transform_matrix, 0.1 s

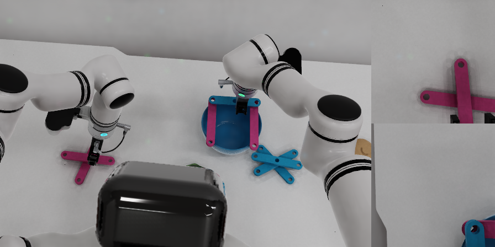R 502 -110 107, 31 0 -95, -95 -2 -31, 21. L 357 221 62, 2 26 -97, 100 -5 0, 37. Camera -74 -33 1055, 47 4 -88, 9 -100 0
right matrix: 0.016 -0.952 0.306 0.502 -1.000 -0.018 -0.004 -0.110 0.009 -0.306 -0.952 0.107; gripper: 0.021
left matrix: 0.052 0.999 0.015 0.357 0.965 -0.054 0.258 0.221 0.259 0.002 -0.966 0.062; gripper: 0.037

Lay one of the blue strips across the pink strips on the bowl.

right matrix: 0.016 -0.952 0.306 0.501 -1.000 -0.016 0.003 -0.107 0.002 -0.306 -0.952 0.105; gripper: 0.034
left matrix: 0.052 0.999 0.015 0.357 0.965 -0.054 0.258 0.221 0.259 0.001 -0.966 0.062
